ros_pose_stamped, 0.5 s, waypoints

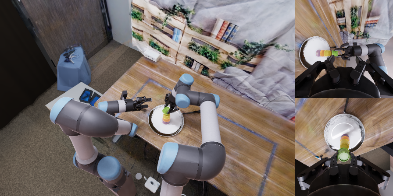R 510 188 176, -25 19 -95, -54 -84 -3, 38. L 427 287 268, 75 -61 -26, 13 -25 96, 75. Camera -93 -58 1262, 46 31 -83, 56 -83 0
right_pose: {position: {x: 0.5102, y: 0.1877, z: 0.1760}, orientation: {x: -0.949, y: 0.274, z: 0.148, w: 0.057}}
right_gripper: {position: 0.0378}
left_pose: {position: {x: 0.4273, y: 0.2866, z: 0.2683}, orientation: {x: 0.734, y: 0.301, z: 0.294, w: 0.534}}
left_gripper: {position: 0.0749}

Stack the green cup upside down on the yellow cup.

right_pose: {position: {x: 0.5104, y: 0.1850, z: 0.1681}, orientation: {x: -0.957, y: 0.279, z: 0.073, w: 0.030}}
right_gripper: {position: 0.0000}
left_pose: {position: {x: 0.4275, y: 0.2864, z: 0.2681}, orientation: {x: 0.734, y: 0.301, z: 0.294, w: 0.534}}
left_gripper: {position: 0.0751}
